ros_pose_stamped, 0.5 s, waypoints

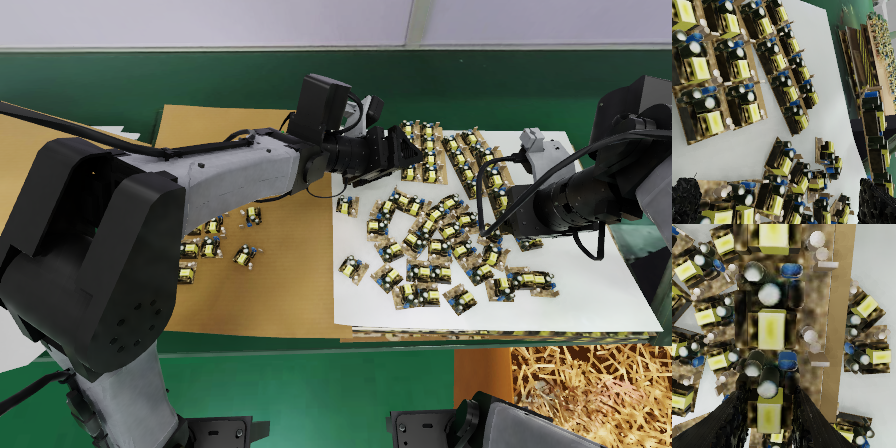R 279 -293 100, 31 4 -95, 7 -100 -2, 23. L 409 -143 85, 23 -86 -45, -30 -50 81, 77. Camera 45 -18 523, 49 -2 -87, -3 -100 1
right_pose: {position: {x: 0.2790, y: -0.2935, z: 0.0996}, orientation: {x: -0.987, y: -0.032, z: -0.158, w: 0.014}}
right_gripper: {position: 0.0231}
left_pose: {position: {x: 0.4095, y: -0.1429, z: 0.0846}, orientation: {x: 0.849, y: -0.072, z: 0.176, w: 0.493}}
left_gripper: {position: 0.0769}

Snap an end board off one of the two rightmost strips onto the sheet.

right_pose: {position: {x: 0.2187, y: -0.2559, z: 0.1229}, orientation: {x: -0.977, y: 0.039, z: -0.207, w: -0.010}}
right_gripper: {position: 0.0000}
left_pose: {position: {x: 0.3759, y: -0.1587, z: 0.1253}, orientation: {x: 0.763, y: -0.081, z: 0.112, w: 0.631}}
left_gripper: {position: 0.0778}
